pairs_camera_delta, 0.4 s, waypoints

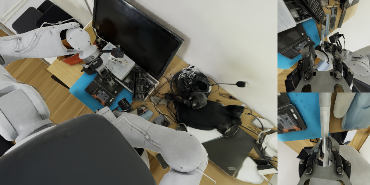R -137 144 956, -7 12 99, 62 78 -5, 18. L -120 -41 872, 46 67 58, 46 38 -80, 52. Camera 1010, 0 -21 -98

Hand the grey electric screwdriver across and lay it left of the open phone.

R: position x=+3 y=-28 z=-33 rotation rx=+13.4 ry=-11.4 rz=+1.5 grip=-18 | L: position x=+0 y=+0 z=+0 grip=-1
